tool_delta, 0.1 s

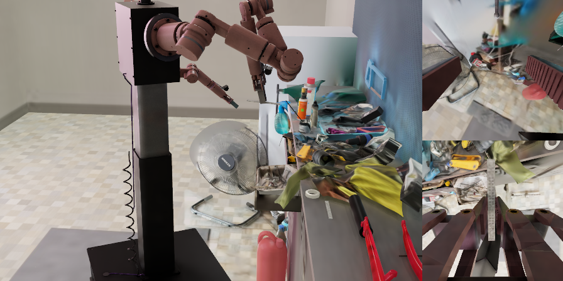R 186 482 1764, 23 97 12, -25 18 -95, 10. L 124 754 2634, 68 67 30, 37 4 -93, 81. Base. Camera 928, 0 34 94, 100 0 0

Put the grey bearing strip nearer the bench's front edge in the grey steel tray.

R499498500500499501496 L500500500500500500501 B500500500
